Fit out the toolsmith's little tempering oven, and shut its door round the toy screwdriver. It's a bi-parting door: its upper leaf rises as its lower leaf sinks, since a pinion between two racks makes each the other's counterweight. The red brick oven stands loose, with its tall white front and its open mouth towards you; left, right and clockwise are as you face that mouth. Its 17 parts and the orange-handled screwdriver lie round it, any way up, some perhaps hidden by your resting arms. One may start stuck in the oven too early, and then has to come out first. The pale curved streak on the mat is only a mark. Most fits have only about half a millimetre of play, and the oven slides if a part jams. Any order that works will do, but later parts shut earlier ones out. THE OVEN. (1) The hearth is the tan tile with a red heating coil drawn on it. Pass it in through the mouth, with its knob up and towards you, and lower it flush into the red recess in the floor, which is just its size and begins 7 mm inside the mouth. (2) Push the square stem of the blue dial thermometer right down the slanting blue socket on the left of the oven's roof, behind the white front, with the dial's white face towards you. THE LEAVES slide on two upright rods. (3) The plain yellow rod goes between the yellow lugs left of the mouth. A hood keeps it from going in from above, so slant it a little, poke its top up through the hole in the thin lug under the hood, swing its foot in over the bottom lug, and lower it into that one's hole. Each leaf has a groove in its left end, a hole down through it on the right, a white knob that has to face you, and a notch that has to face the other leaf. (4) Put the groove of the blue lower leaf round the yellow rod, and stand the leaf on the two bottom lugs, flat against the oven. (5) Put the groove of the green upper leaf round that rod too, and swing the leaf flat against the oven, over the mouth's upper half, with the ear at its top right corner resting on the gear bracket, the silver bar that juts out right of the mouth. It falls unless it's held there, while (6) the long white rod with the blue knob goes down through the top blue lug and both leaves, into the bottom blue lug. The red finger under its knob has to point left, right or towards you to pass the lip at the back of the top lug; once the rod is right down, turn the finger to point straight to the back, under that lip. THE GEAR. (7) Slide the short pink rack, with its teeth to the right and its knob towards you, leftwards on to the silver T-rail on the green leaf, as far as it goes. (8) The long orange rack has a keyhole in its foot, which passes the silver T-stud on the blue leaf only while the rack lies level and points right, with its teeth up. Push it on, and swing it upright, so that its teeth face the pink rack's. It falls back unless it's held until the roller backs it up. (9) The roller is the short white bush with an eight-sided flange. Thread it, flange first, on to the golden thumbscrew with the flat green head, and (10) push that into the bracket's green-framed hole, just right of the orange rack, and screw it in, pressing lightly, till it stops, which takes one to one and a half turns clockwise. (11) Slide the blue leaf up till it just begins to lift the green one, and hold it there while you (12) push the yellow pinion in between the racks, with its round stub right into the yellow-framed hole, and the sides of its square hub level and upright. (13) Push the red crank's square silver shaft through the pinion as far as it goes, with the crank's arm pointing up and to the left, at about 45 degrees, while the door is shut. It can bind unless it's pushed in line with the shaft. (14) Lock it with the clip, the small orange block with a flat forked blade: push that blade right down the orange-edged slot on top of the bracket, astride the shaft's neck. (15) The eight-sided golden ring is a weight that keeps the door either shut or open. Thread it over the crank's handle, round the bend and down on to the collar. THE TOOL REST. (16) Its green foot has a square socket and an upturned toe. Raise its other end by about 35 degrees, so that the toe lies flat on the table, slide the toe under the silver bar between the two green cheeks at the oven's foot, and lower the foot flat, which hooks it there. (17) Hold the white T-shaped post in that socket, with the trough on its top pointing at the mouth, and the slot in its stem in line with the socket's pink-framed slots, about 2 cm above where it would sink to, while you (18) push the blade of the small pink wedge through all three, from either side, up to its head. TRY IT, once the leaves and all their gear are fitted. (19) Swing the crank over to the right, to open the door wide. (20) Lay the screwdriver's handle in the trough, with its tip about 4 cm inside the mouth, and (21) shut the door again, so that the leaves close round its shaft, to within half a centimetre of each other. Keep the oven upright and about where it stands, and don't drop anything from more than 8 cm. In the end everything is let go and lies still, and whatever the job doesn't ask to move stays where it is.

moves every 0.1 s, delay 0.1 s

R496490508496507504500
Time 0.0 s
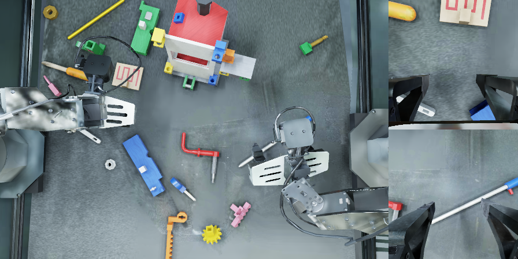C586 R540662255485584552598504521061 L447672271500599517400499507061

R491480516492515508500
R486466524487525514491
R483457526484531518491
R482453527482535521488
R482453526481538522492
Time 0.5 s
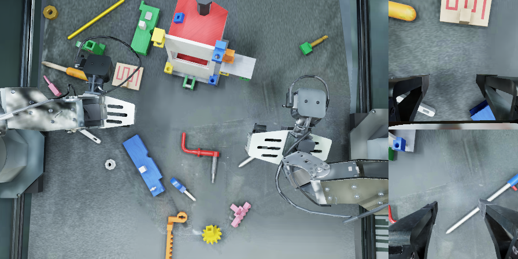C586 R536652264488590542598519489052 L447672271500599517400499507061

R483454525480538522490
R484455526480538522493
R484456526481538522490
R484457527481538522493
R483458527481537522492
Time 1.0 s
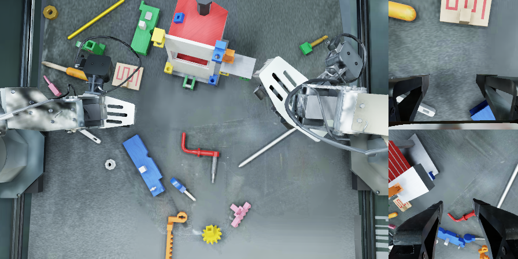C586 R531635276480595524565531431037 L447672271500599517400499507061

R483459528481537523495
R483465528481537523500
R482468528481537523500
R480479526482535521500
R478489523484532520500
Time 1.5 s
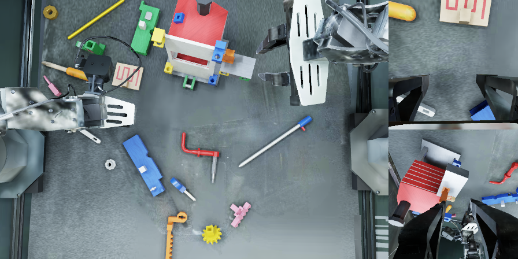C586 R525623289462592513506516402032 L447672271500599517400499507061

R476503517489523515500
R477514511492515511500
R485513504496508506500
R493505501498504503500
R497500499
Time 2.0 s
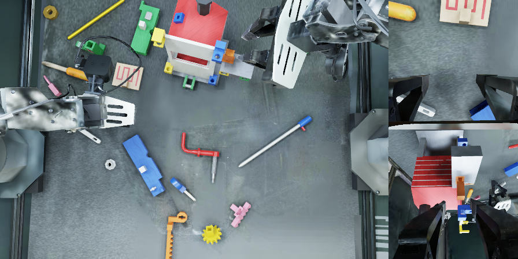C586 R518626295451586513477501403032 L447672271500599517400499507061

R497497498
R497497498
R497497498
R497497498
R497498499
R498498499
R498498499
R498498500
R498497500
R498497500
R498497499
R498498499
R498498499
R498497500
R497497499
R498497499
R498497500
R498497500
R498497500
R498498499
R498497499
R498498499
R496500499
R495503499499499501500
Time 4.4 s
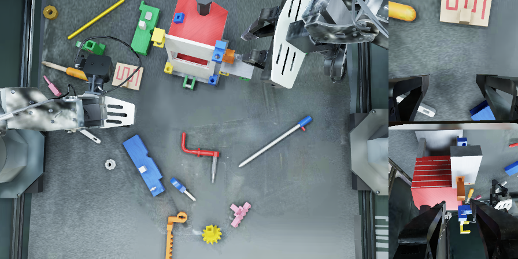C586 R518626295451586513476500403032 L447672271500599517400499507061

R494504499
R494504499
R495505499499499500500
R496503499
R496502499
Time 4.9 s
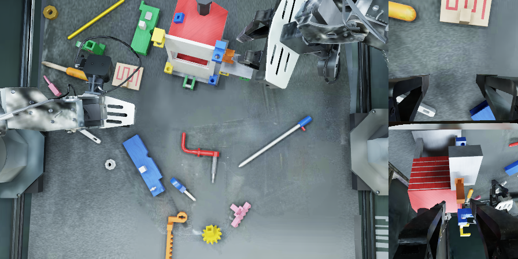C586 R516629295450586511476499403032 L447672271500599517400499507061

R496502499
R495502500
R495503499
R495502499
R495503498
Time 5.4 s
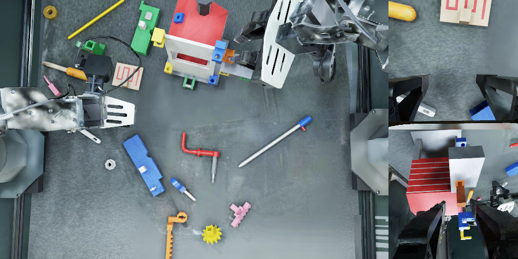C586 R515630295450586511476498403032 L447672271500599517400499507061

R496504498
R495503498
R495504498
R496503497
R497502496
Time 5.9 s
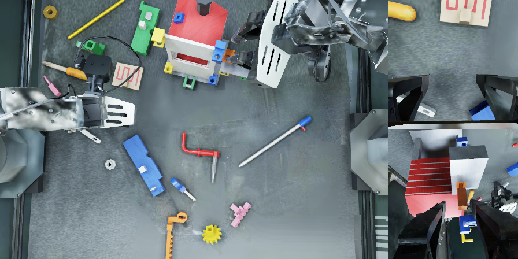C586 R514632296450586511476498403032 L447672271500599517400499507061

R498500497
R498500496
R499500496
R499500497
R499500496
R499500496
R499500496
R499500496
R498499496
R499499497
R499499498
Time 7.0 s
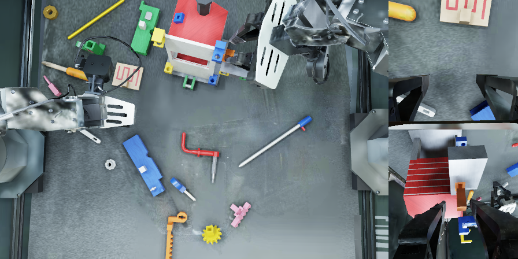C586 R513632295450586511476498403032 L447672271500599517400499507061

R499499498
hold
R499499498
R499499498
R499499498
R499499498
hold
hold
R499499498
hold
R499500498
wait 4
R501500500499499500468
R500500500499500500468
R500500500500500500482
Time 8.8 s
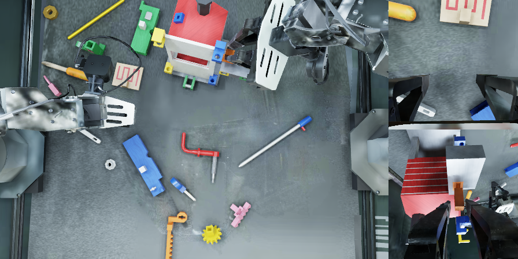C586 R513632294450586510478498403015 L447672271500599517400499507061

R501500502500501500490
R501500502500501500490
R500500501500501500490
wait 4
R500496501
R500493500
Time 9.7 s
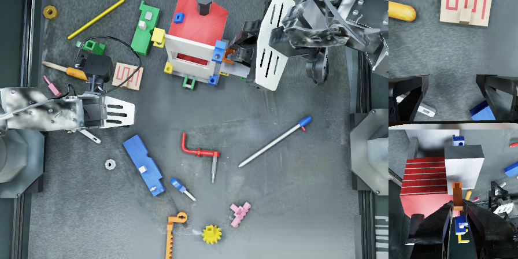C586 R513632294450586510477498403011 L447672271500599517400499507061

R500488500
R499485500
R499480500
R499476500
R500481500
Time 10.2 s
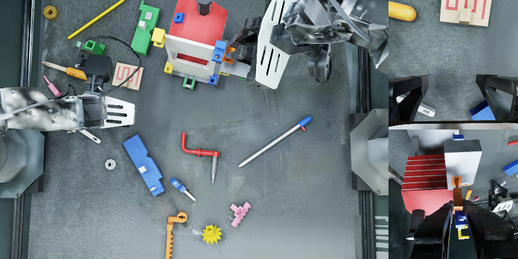C586 R513629294451587510477498403011 L447672271500599517400499507061

R499486500
R498491501
R498492501
R499493500
R499493500
R498492500
R498493500
R498493500
R498493500
R498493500
R498493500
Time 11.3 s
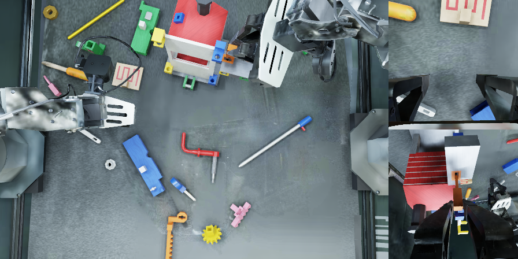C586 R513627294451587510477498403011 L447672271500599517400499507061

R499494500
R500497500
R500497500
hold
hold
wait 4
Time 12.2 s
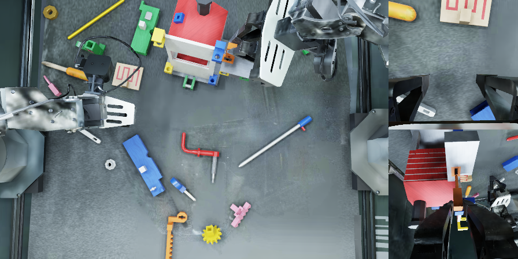C586 R513625294450586510477498403011 L447672271500599517400499507061

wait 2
R511499499502495493490 L500490500
R523499498505491486490 L500481500
R536482497508485476490 L502476502506501498500
R541465497511482470490 L506476505512502497500
R544462496512479465490 L509487509524504495487
R544469496513478462490 L511499512533506494487
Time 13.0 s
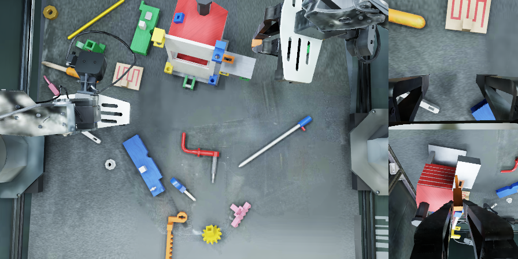C586 R525617294474596513496513401011 L447666272500597526400499506058

R545489497513478460490 L510506513539509494483
R546504498513479460490 L509509514542510495489
R545527498513480461490 L509508514541510496494
R546544499513480462490 L508507515538510497500
R542558499511481465490 L507508519528508499500
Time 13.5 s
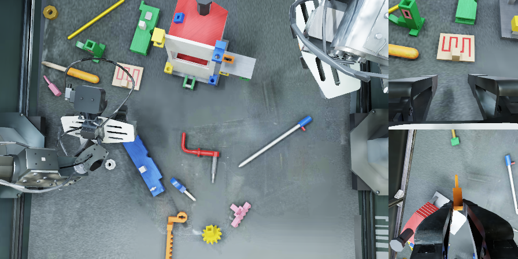C586 R544616293521592532538523411011 L450669278510568573401502512039

R539564500510483468490 L506510522518506500500
R535568500509485472490 L502507517509503501500
R532569500509487475490 L499502509504501501500
R529570500508487477490 L497500504
R528570500508488477490 L497500502
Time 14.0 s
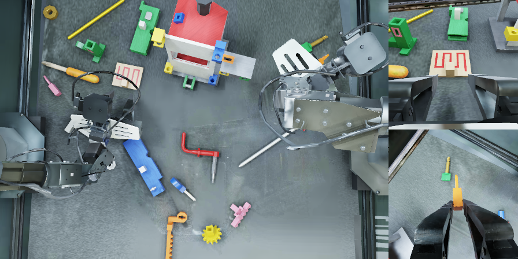C586 R558643292545573552565514425011 L453672283515552584402500518039

R524565500507489479490 L497500501
R521561500506490481490 L496500501
R515548501505492485490 L497499501
R513538501504493487490 L497500501
R510526501502495491490 L496499501
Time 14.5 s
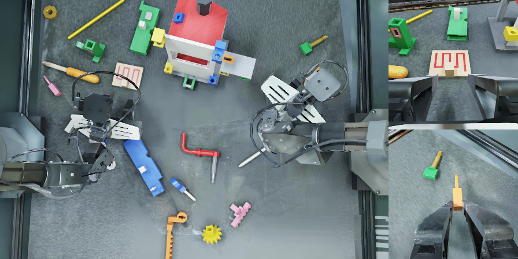C586 R564669292552556564576503435011 L453672283516552584402500518039

R509519501501498495490 L496499501
R508515500501499497490 L496500501
R508514501501499497490 L497499501
R508509501501499497490 L497500501
R508504501501499497490 L497500501
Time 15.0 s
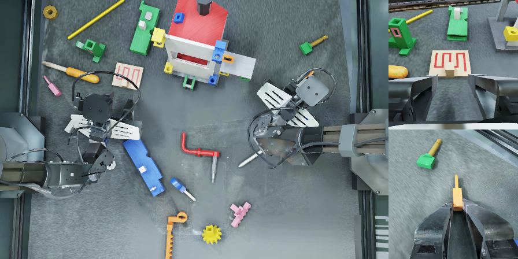C586 R564677292552554566578501437011 L453672283516552584402500518039

R508501501501500497490 L497499501
R508501501501500497490 L497499501
R507500500501500497490 L497500501
R508500500501500497490 L497499501
R508500501502500497490 L497499501
R508499501502500497490 L497499501
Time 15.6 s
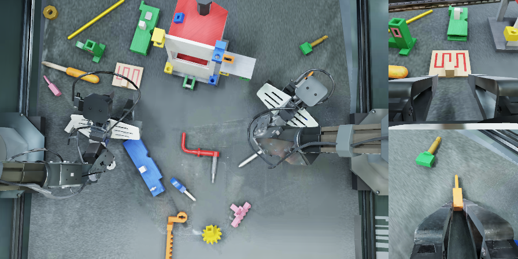C586 R564678292552554566578501437011 L453672283516552584402500518039

R507499500501500497490 L497500501
R507500500501499497490 L497499501
R507500500501499497490 L497499501
R507499500 L497500501
R507499500501499497490 L497500501
R508500500501500497490 L497499501
R507500501501500497490 L497500501
R507500501501499497490 L497500501
R507500500 L497500501
R507500500 L497499501
R508499500501500497490 L497500501
R508499500501500497490 L497499501
R508499500501500497490 L497500501
R508499500501500497490 L498500501
R507500500501499497490 L499499500
R507500500501500497490
R507500500501500497490 L498499501
R507500500501500497514 L498499501
R507499500501500497514 L498500501
R507499500501500497511
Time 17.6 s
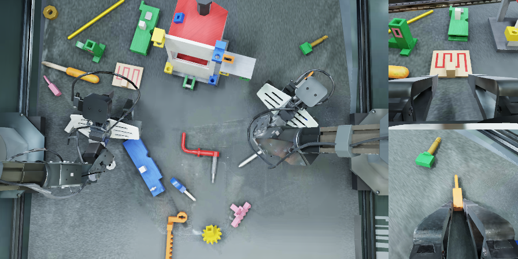C586 R565678292553553567578501437017 L452672284515552584402500518039

R506499500 L498500500
R505500500 L498499500
R506500500 L498499500
R505500501 L498499501
R503497499 L497498499
